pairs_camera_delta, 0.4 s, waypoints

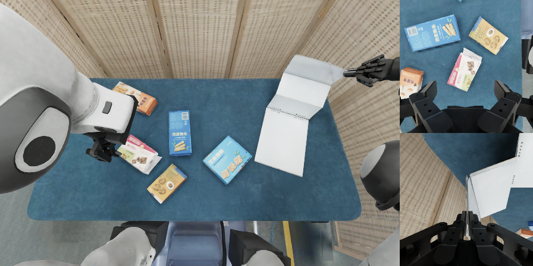R 573 -229 630, -55 -19 82, -52 84 -15, 4. L -207 11 443, -1 32 95, -15 94 -32, 85. Camera 748, 0 -35 -94

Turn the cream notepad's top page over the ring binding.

R: position x=+20 y=-29 z=+56 rotation rx=+2.0 ry=+3.2 rz=+5.7 grip=-4
